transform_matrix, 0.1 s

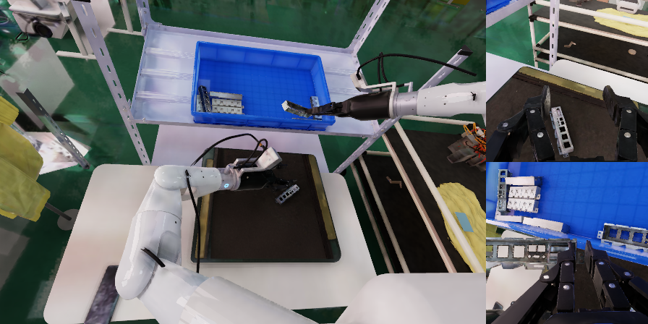R 613 -1 427, 44 63 -65, 34 -78 -53, 10. L 439 53 300, 33 -88 -35, -92 -38 10, 56. Camera 73 324 938, 53 -14 -84, -2 -99 16
right matrix: 0.833 0.339 0.437 0.613 -0.012 -0.780 0.626 -0.001 0.553 -0.527 -0.646 0.427; gripper: 0.010
left matrix: 0.222 -0.918 0.328 0.439 -0.293 -0.384 -0.876 0.053 0.930 0.098 -0.354 0.300; gripper: 0.056

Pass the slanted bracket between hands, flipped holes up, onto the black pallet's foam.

right matrix: 0.873 0.276 0.401 0.586 -0.113 -0.687 0.718 0.002 0.474 -0.672 -0.569 0.426; gripper: 0.000
left matrix: 0.225 -0.924 0.309 0.435 -0.256 -0.362 -0.896 0.062 0.940 0.122 -0.318 0.324
